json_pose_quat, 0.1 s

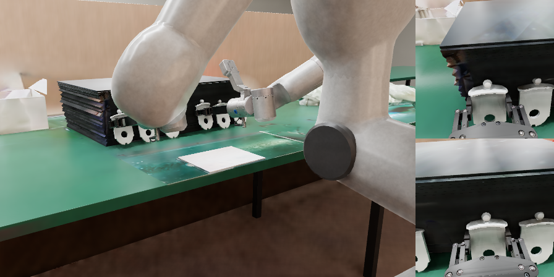R 563 -94 68, 98 1 -20, 2 -100 1, 51. L 561 195 69, 97 0 -26, 0 -100 0, 52. Camera -354 625 276, 76 -60 -25, -62 -78 0
{"right": {"position": [0.563, -0.094, 0.068], "rotation": [0.002, -0.776, -0.009, -0.631], "gripper": 0.051}, "left": {"position": [0.561, 0.195, 0.069], "rotation": [0.001, -0.793, 0.001, -0.609], "gripper": 0.052}}

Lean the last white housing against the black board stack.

{"right": {"position": [0.564, -0.093, 0.066], "rotation": [0.003, -0.777, -0.008, -0.630], "gripper": 0.010}, "left": {"position": [0.563, 0.195, 0.067], "rotation": [0.000, -0.792, 0.000, -0.610], "gripper": 0.011}}
